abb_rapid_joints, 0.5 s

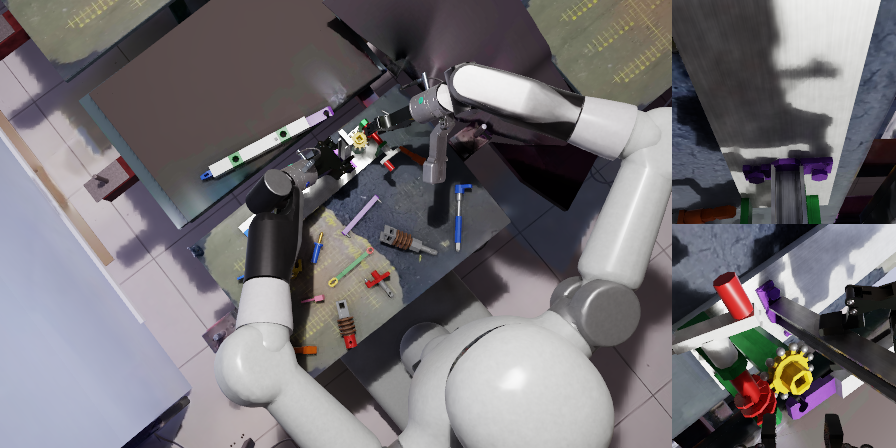R joints 107 59 -113 -90 -3 -33 42, 503 -190 124, 29 48 -83, 33 76 56, 29. L joints -98 5 129 -52 93 -4 45, 518 -109 72, -1 -71 -71, 100 -1 1, 32. Camera 329 67 1302, 6 -5 -100, -63 -77 0
T_ROB_R: MoveAbsJ [106.9,59.2,-112.9,-89.9,-2.8,-33.4,41.6], vmax, fine, tool0;
T_ROB_R: g_MoveTo 29.2;
T_ROB_L: MoveAbsJ [-97.8,4.9,128.7,-52.0,92.9,-4.2,45.0], vmax, fine, tool0;
T_ROB_L: g_MoveTo 32.2;

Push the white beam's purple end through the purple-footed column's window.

T_ROB_R: g_MoveTo 28.6;
T_ROB_L: MoveAbsJ [-103.9,14.5,129.2,-66.3,90.4,-8.9,39.1], vmax, fine, tool0;
T_ROB_L: g_MoveTo 31.2;
